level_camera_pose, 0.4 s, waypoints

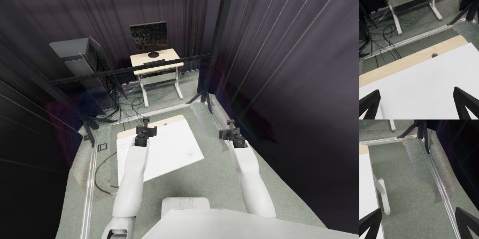R 343 742 421, 7 65 76, 99 -13 1, 90. L -229 714 434, -7 60 80, 99 14 -1, 89. Base. Camera 1139, 0 82 58, 100 0 0
R586685355507565576599487501090 L443678359493560580599514499089 B500500500

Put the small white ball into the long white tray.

B520496489
